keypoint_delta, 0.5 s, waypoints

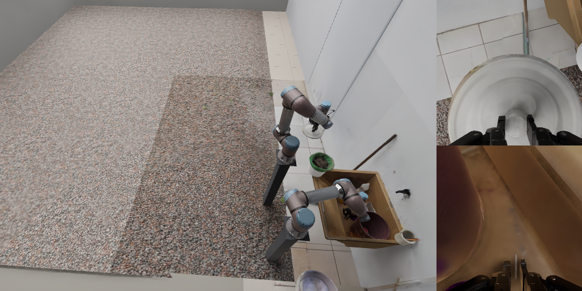R 1207 2080 723, -16 94 -30, -84 3 54, 14. L 885 1549 1366, 0 100 0, -33 0 -95, 29. Camera 2095, 0 80 61, 100 0 0

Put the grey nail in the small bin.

R499500500489500508512500493 L501500501508500526489500472
